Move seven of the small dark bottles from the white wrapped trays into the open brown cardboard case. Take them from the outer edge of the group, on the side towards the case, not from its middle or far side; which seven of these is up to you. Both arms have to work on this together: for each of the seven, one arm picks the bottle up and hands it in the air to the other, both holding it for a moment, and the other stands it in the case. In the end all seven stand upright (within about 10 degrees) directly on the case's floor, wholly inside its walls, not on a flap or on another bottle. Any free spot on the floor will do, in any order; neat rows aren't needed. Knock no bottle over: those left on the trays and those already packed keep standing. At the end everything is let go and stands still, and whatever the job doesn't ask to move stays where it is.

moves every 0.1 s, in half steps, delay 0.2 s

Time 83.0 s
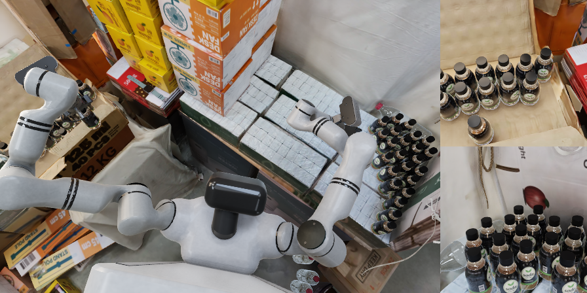C567 R632728354582557498497501400063e592665315 L388684360470588536576499565025e397630284

R509506487500508500500 L486500504500492502490
R511506487500508500500 L486500504
R509504489500508500500 L489498505500496500490
R509504489500508500500 L488500503500494500490
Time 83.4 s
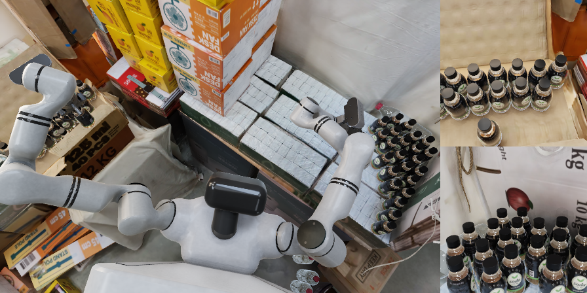C567 R634729351582557491489500401063e592666315 L384684361467588534571500570025e398628286

R509504489500508500500 L491500505500494500490
R509504491500508502500 L490500503
R506504495 L494498503
hold
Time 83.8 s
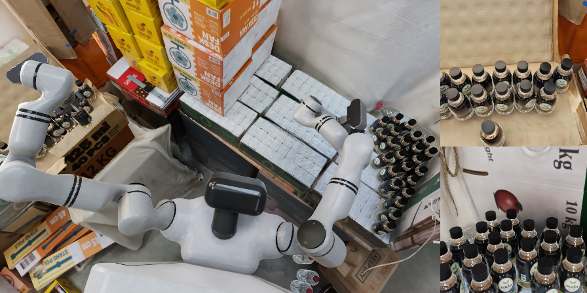C567 R636729348581557486483500402063e592667315 L382684362467589532569499573025e399627286

hold
hold
hold
hold
hold
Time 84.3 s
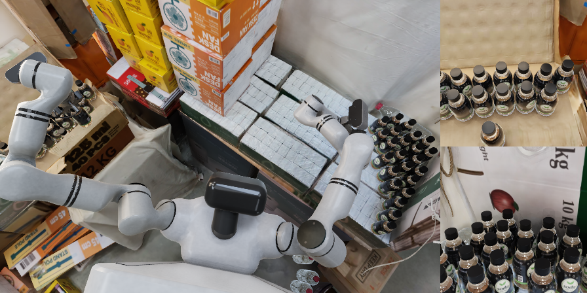C567 R637730348581557485481500402063e592667315 L381684362466589532568499573025e399626286

hold
R506504499500498500486 L485500508500498500490
R514510498500498500486 L467500514
R524514495500500498491 L452502519500496502490
R528516495 L442502525500494500490
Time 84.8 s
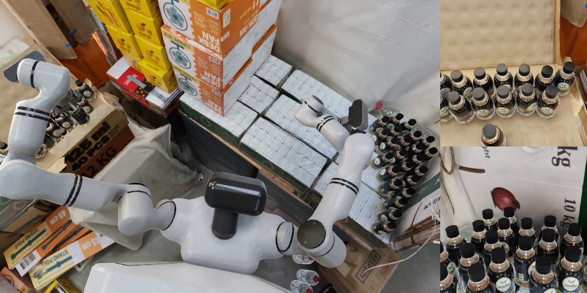C567 R637730348580558485482500402059e592667315 L380684363466589532568499573025e400626287

R531520492 L440510525500494500490
R535522492 L440518525500494500490
R537522492 L452536519500494498490
R538522494 L460550517500494498490
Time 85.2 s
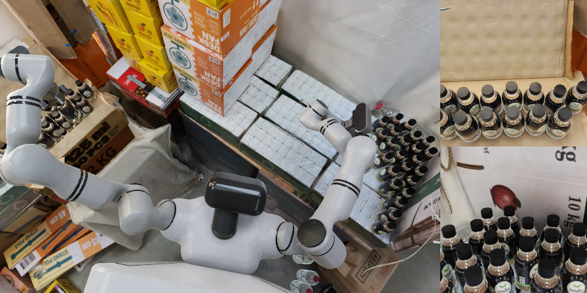C567 R643735347581557486483500402050e595670313 L367685368465588531566499575025e405622291

R538524494 L477562507
R537524492 L486568500498498498490
R535524492 L498572498
R535524492 L498570498500498496490
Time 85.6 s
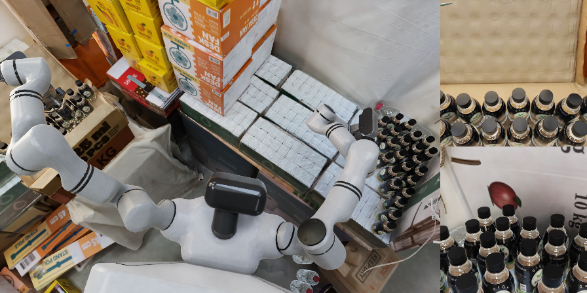C567 R649739346581557486482500402050e597672312 L361694371465589531564499577025e408621297

R533522492 L502570496
R529520493 L499564494500500496490
R520514496 L502542496
R514510498 L500532498
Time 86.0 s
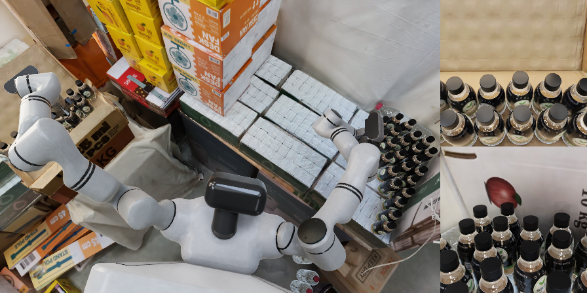C567 R657744344581557485482500402050e599675310 L361710371468590530564497577025e408622300

R512508499 L502534502
R512506497 L502532500
R510506499 L502526498498500498490
R508504499e502514496 L502518498
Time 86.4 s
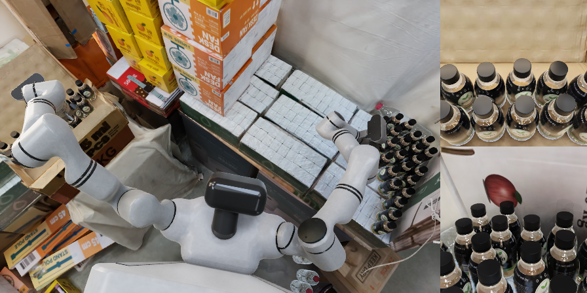C567 R660747344581557485482500402050e600677309 L360717371468590530564497577025e409623303

R508504499 L500514500
R509504495 L500514502
R508504497 L504516500
R506504499 L504516500
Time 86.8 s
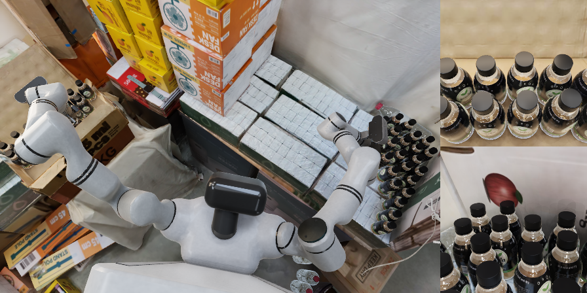C567 R662748343581557485482500402050e600678308 L360721371469590529564497577025e409624305

R506504499 L502514500500498498490
R504502500 L502508500
hold
hold
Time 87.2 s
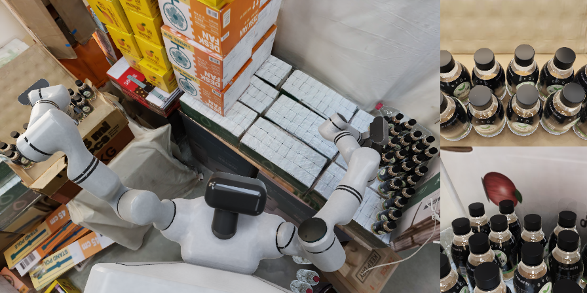C567 R663749343581557485482500402050e601679308 L361724371469591529564497577025e409624306

hold
R500500500500500500460 L500500500500500500521
R500500500500500500460 L500500500500500500521
R500500500500500500460 L500500500500500500517
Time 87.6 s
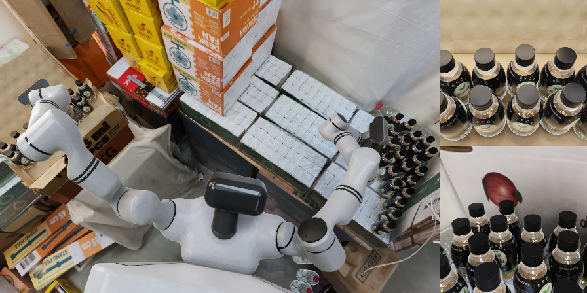C567 R663748343581557485482500402050e601679308 L361724371469591529564497577025e409624306

R500500500500500500460
R500500500500500500460
hold
hold
